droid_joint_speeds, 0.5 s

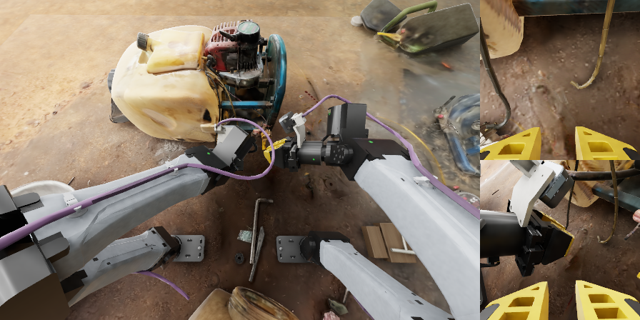R joints -2 70 43 -36 -57 -28, 253 -78 164, 28 83 -49, 74 -51 -44, 15. L joints -41 85 44 -21 -22 -35, 286 44 67, 57 1 -82, 0 -100 -1, 20. Camera 57 2 557, 39 0 -92, 1 -100 0

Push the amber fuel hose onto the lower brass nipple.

[0.00, 0.00, 0.00, 0.00, 0.00, 0.00, 0.85, 0.05, 0.12, -0.17, 0.50, 0.10, 0.34, 0.79]
